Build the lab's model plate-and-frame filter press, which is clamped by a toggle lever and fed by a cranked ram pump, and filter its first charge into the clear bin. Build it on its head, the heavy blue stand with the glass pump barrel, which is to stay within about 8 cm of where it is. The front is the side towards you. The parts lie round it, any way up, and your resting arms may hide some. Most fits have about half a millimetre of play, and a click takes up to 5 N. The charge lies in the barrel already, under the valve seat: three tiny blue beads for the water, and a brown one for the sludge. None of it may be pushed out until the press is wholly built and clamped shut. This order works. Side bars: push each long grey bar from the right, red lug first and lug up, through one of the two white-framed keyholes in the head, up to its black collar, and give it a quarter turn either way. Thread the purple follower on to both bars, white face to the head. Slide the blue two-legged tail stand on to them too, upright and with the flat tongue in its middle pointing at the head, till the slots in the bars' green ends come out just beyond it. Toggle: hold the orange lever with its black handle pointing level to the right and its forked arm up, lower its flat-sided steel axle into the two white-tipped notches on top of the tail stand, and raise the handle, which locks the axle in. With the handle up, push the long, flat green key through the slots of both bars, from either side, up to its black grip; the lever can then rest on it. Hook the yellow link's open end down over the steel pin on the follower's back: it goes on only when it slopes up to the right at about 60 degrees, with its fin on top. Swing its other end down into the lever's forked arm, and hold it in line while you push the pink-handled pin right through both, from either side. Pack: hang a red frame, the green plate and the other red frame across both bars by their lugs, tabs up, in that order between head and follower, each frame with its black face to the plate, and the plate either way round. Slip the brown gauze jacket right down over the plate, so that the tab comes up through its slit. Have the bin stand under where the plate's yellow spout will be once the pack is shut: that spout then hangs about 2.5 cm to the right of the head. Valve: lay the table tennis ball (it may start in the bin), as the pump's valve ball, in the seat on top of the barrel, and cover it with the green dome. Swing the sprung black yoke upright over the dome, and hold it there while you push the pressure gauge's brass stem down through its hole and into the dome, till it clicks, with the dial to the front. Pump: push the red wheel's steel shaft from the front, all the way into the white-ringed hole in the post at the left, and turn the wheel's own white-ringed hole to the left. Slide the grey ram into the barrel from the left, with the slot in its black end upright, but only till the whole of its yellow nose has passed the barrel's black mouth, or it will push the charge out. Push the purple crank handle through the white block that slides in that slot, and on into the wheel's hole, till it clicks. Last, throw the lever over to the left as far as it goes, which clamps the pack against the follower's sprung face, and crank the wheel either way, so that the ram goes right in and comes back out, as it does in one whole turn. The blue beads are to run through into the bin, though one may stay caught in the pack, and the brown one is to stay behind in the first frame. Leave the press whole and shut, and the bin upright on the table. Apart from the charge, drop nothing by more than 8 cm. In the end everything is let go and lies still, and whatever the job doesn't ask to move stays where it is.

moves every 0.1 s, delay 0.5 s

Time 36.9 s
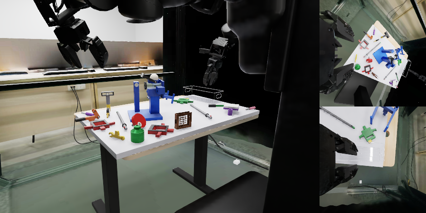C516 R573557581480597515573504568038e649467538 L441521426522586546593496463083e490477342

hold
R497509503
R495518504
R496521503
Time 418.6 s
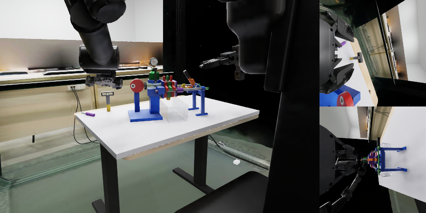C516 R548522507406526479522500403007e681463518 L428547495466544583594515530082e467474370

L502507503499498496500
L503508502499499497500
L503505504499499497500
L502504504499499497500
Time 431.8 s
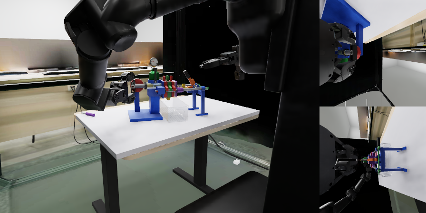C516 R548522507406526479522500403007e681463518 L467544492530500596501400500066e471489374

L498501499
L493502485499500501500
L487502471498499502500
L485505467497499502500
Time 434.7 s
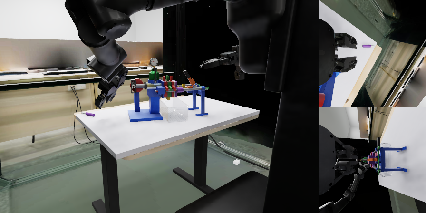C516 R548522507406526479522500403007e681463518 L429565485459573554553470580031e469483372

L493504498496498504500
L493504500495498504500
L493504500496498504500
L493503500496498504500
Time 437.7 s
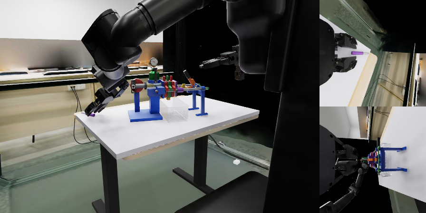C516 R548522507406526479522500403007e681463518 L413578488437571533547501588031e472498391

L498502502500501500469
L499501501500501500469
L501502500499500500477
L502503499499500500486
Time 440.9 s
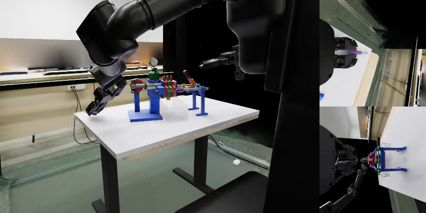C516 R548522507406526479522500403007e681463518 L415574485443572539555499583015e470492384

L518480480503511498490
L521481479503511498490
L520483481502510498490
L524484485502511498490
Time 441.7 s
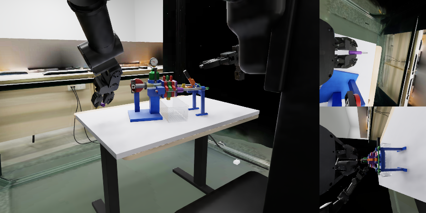C516 R548522507406526479522500403007e681463518 L433560468465572560578487561015e470463362

L531483499503511498490e503475502
L530483501502511498490
L529484504503510498490
L524486504503509499490
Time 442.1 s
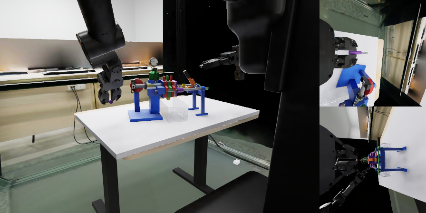C516 R548522507406526479522500403007e681463518 L444555463478571567586482547015e472450359

L517489503502506500490
L511490507502504500490
L509490511502503500490
L508490513
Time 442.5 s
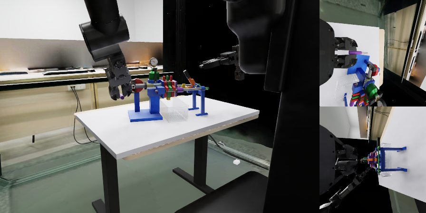C516 R548522507406526479522500403007e681463518 L457550462492570571592477533015e473442359

L506490513
L505491511502502501490
L503492510
L502492509
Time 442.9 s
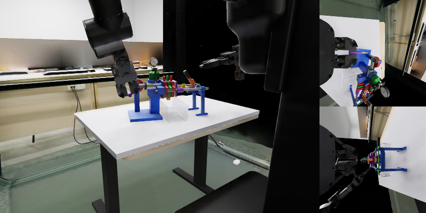C516 R548522507406526479522500403007e681463518 L465548463499569572593475526015e474439359

L503492509
L503492509
L502492509502501501490
L500492507
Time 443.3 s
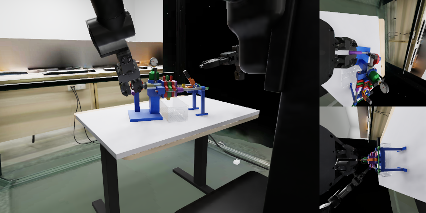C516 R548522507406526479522500403007e681463518 L468547465501569572594474524015e473440359

L498493506
L498494506
L497494505
L497494505
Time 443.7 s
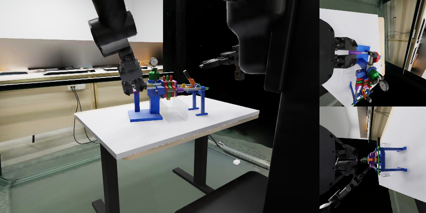C516 R548522507406526479522500403007e681463518 L470546467501569572594474523015e473441360

L497494505
L497494505
L497494505
L497494505
L498495504
L499497502
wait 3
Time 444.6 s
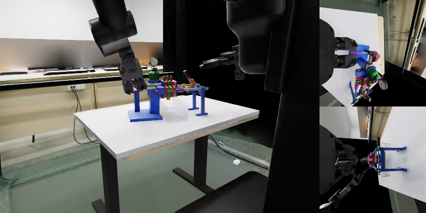C516 R548522507406526479522500403007e681463518 L470545468501568573594474523015e473441360

L499499503
L499499506502500500490
L499499505
L499500504
L499500505
L499500505
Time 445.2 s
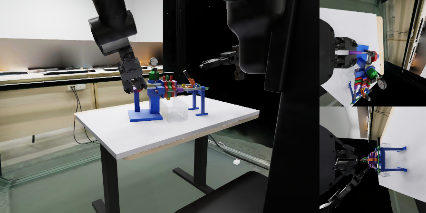C516 R548522507406526479522500403007e681463518 L470545468501568573594475522014e473441360

L498499504
L498500503
L498499504
L499499505
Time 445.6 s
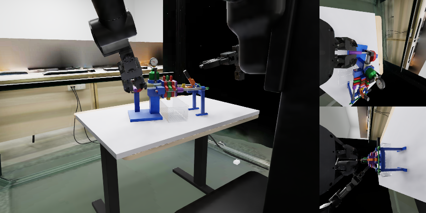C516 R548522507406526479522500403007e681463518 L470544470501567574594474522014e473442360

L499499503
hold
hold
hold
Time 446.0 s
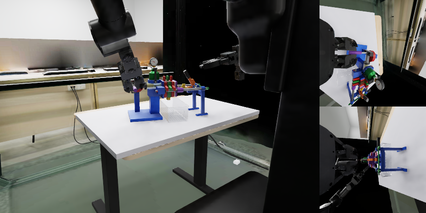C516 R548522507406526479522500403007e681463518 L469544471501567574594474522015e472444360

L498500504
L497501506
L497500505
L498500505
L499500506
L499499506
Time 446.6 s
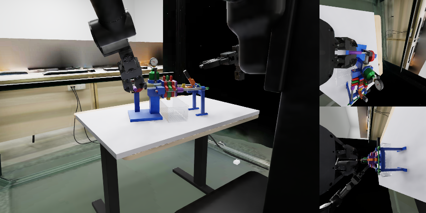C516 R548522507406526479522500403007e681463518 L469544473501567574594474522015e472445360

L498499505
L497499505
L498498506
L498496507
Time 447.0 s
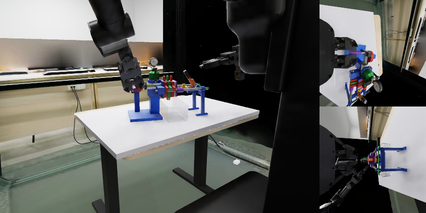C516 R548522507406526479522500403007e681463518 L468544474501567574594474522015e471447360

L498495506
L498494506
L498494506
L498494506
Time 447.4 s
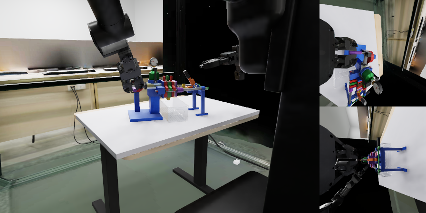C516 R548522507406526479522500403007e681463518 L468546475502568573594474522015e471448361

L498494506
L498494506
L498494506
L498494506
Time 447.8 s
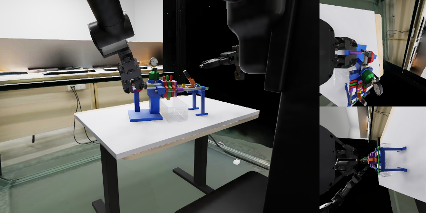C516 R548522507406526479522500403007e681463518 L468546475502568573594474522015e471449361

L498494506
L498494506
L498494506
L498494506
L498494506
L498495504
L499497503
L500499501
L500500500
L500500500
L501499499
L501499497
L501500497
L502501498
L502502498
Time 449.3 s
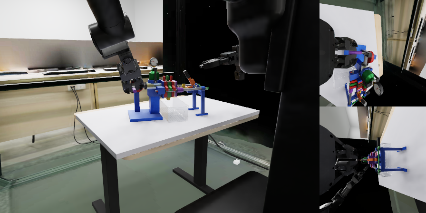C516 R548522507406526479522500403007e681463518 L468546475501567574594474522015e471449361

L502502499
L502502499
L502502498
L501502499
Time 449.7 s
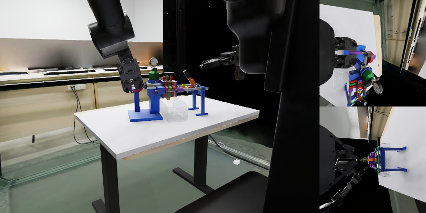C516 R548522507406526479522500403007e681463518 L468545475501566575594475522015e471448360

L502502499
L501502498
L501502498
L502502499
L502502499
L501502499
L502501497
L502501496
L502495496
L503489497
L501491500
L500496504
L500500503
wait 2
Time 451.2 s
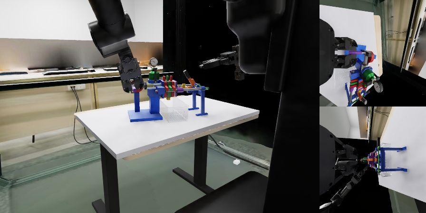C516 R548522507406526479522500403007e681463518 L468544474501567574594475522015e471446360

hold
hold
L500500502
L500500503
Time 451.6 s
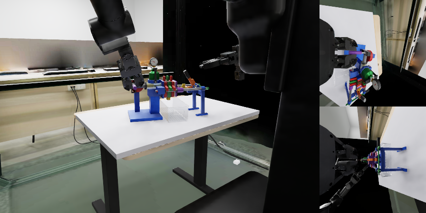C516 R548522507406526479522500403007e681463518 L468543474501567574594474522015e472445360

L500500503
L499500503
L499499503
L499499504
L500499503
hold
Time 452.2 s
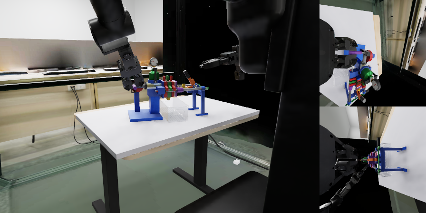C516 R548522507406526479522500403007e681463518 L468543475501567574594474522015e471446360

hold
hold
L499500503
L498500506
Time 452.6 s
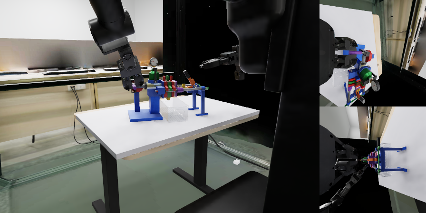C516 R548522507406526479522500403007e681463518 L468543476501567574594474522015e471447360

L499500507
L499499506
L499498506
L499498506
L498498506
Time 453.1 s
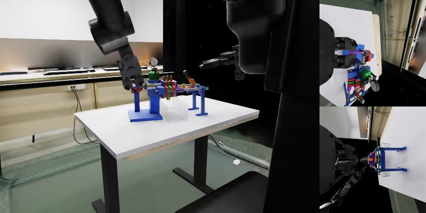C516 R548522507406526479522500403007e681463518 L468543477501567574594474522015e471448361

L499498505
L499496504
L499495504
L499495504
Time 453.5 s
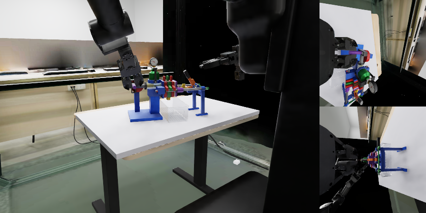C516 R548522507406526479522500403007e681463518 L467543479501567574594474522015e470450361

L499495504
L499495504
L499495504
L499495504
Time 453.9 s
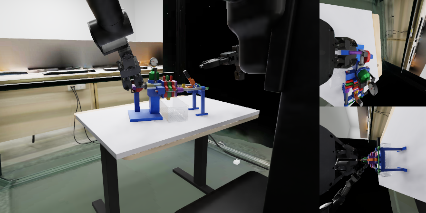C516 R548522507406526479522500403007e681463518 L467544479501568573594474522015e470452361

L499495504
L499495504
L499495504
L499495504
L499495504
L499494506
L498493507
L498493507
L499493507
L499492507
L498492507
L498492507
L498492507
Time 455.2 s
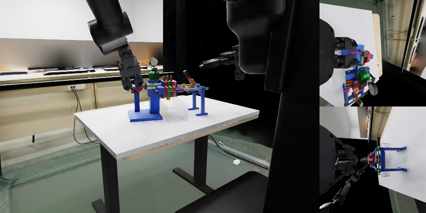C516 R548522507406526479522500403007e681463518 L467544479501569573594474522015e470452361

L499492507
L499492507
L498493507
L498493507
L499492507
L499492506
L498492506
L499493504502500501505
L500494501
L502492502
L503492502
L504492503
L505491503
L506492503
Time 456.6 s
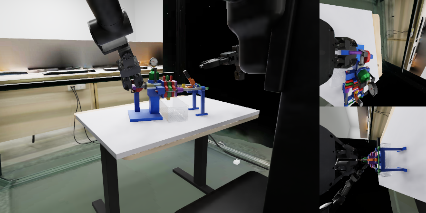C516 R548522507406526479522500403007e681463518 L467543479501568573594475522015e470451361

L507493503
L508494504
L509495504
L509496504
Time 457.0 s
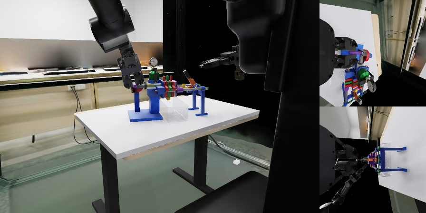C516 R548522507406526479522500403007e681463518 L468541479500568573594475523015e470450361

L509498504
L508499504
L508500503
L507502503
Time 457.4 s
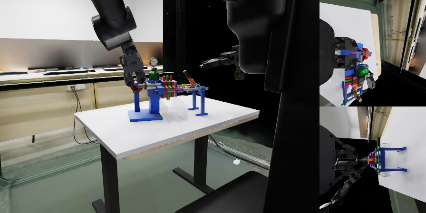C516 R548522507406526479522500403007e681463518 L470539480500568573594475523015e471449361

L507503503
L506504503
L504504503
L503505502
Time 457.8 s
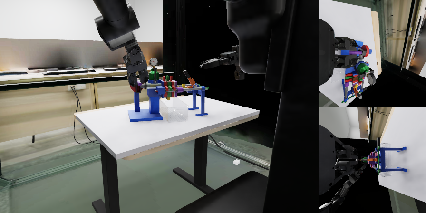C516 R548522507406526479522500403007e681463518 L473539481501568574594475522015e470450361

L503505502
L502506502
L501507502
L500508501
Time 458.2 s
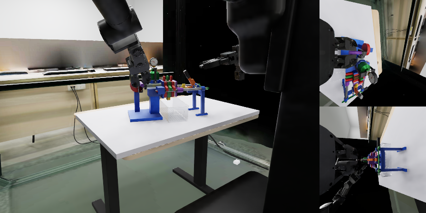C516 R548522507406526479522500403007e681463518 L476541481501568574594475522015e470452361

L499508500
L498509499
L496510498
L495510497
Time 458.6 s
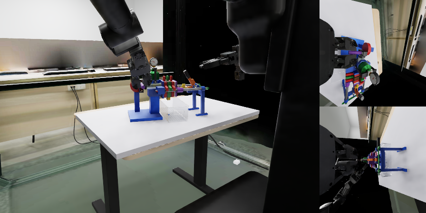C516 R548522507406526479522500403007e681463518 L476543482501567574594475522015e470454362

L492508497
L490507496
L489507496
L487506496
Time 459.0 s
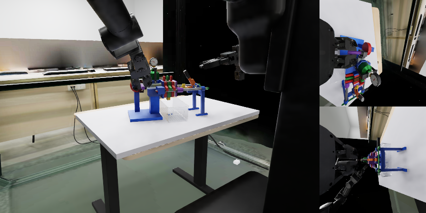C516 R548522507406526479522500403007e681463518 L477545482501567575594475521015e469457362

L486504496
L486502497
L489500497
L492498498
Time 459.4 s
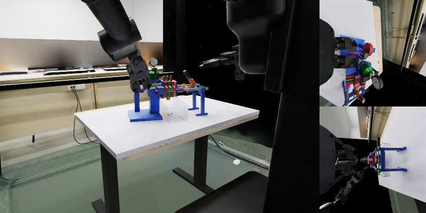C516 R548522507406526479522500403007e681463518 L476547482503566575594473520015e469458362

L493497498
L494495498
L494494499
L495494499
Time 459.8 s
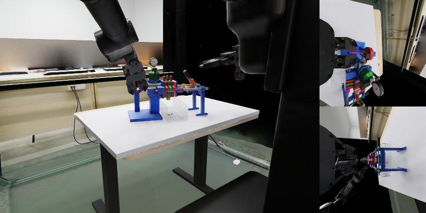C516 R548522507406526479522500403007e681463518 L471549481501567574594474522015e469457362

L496494499
L498493499
L499492500
L499492500
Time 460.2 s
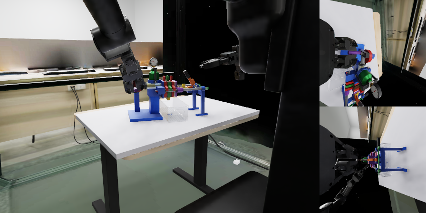C516 R548522507406526479522500403007e681463518 L468547480500567574594475522015e470456362

L500492500
L501495500
L501498500
hold
